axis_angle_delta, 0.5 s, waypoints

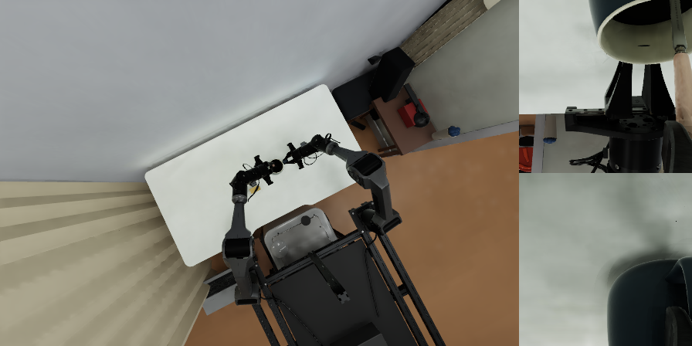R 410 -115 58, 1 65 -76, -100 1 0, 14. L 415 -26 162, 2 -71 -71, 100 0 2, 11. Camera 368 68 1048, 5 -3 -100, -46 -89 0

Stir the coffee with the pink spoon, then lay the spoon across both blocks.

right position: 0.0 0.0 0.0; gripper: 0.0
left position: -0.5 -3.7 0.0; rotation: -0.01 0.73 -0.69 1.4; gripper: 0.0
